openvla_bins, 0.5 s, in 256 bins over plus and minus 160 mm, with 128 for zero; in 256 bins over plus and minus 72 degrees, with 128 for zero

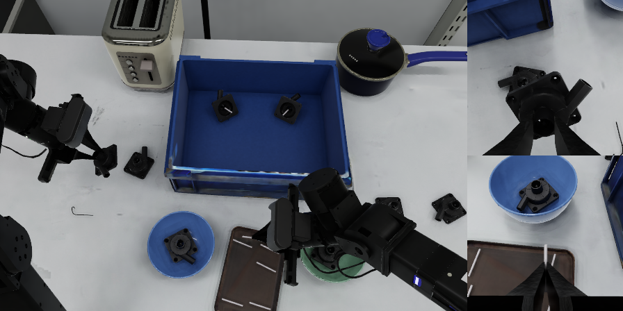R 47 151 685, -71 26 65, 11 -88 47, 1. L -272 -4 723, 48 40 78, -22 92 -33, 16. Camera 776, 0 -44 -90

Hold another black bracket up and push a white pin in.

149 88 97 127 112 113 0 164 146 98 126 146 112 0
